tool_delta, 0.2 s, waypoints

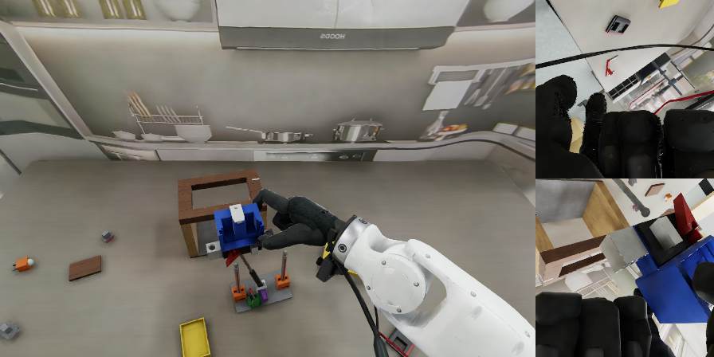R -4 443 334, -93 31 -19, 19 -2 -98, 47, tips -29 -119 182, -27 -182 182, -15 -132 119, 0 -126 108, 13 -127 98. L 112 522 79, 46 88 -6, 83 -41 38, 18, tips -7 141 187, -7 168 180, -9 142 118, 2 139 106, 16 129 87. Camera 694, 1 69 72, 100 -1 0

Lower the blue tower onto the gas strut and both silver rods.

R501500500500500500493t499500500i500500500l500500500 L537504475481484476502t500501500i500500500
